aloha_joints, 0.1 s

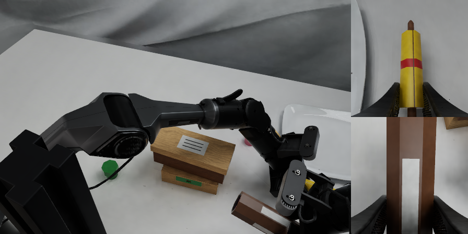R joints 3 72 -30 33 53 -98, 173 -189 115, 6 45 -89, 99 -14 -1, 42. L joints -41 152 -124 -49 44 78, 328 -236 43, -5 -71 -70, -99 11 -4, 21. Camera -100 -86 616, 66 23 -72, 32 -95 0
[-0.716, 2.647, -2.168, -0.855, 0.776, 1.365, 0.22, 0.060, 1.263, -0.523, 0.581, 0.923, -1.717, 0.42]

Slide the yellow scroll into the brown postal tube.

[-0.653, 2.513, -2.100, -0.840, 0.796, 1.377, 0.11, 0.032, 1.343, -0.589, 0.590, 0.918, -1.755, 0.31]
